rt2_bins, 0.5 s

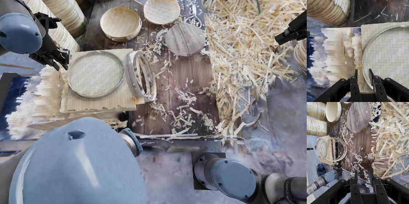R 462 -429 418, -8 60 -80, 10 -79 -60, 31. L 399 410 319, -5 9 -100, 13 -99 -9, 32. Camera 68 6 821, 34 3 -94, 3 -100 -2

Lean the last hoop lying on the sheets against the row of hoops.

0 128 128 128 128 128 128 163 128 127 129 129 129 128 161
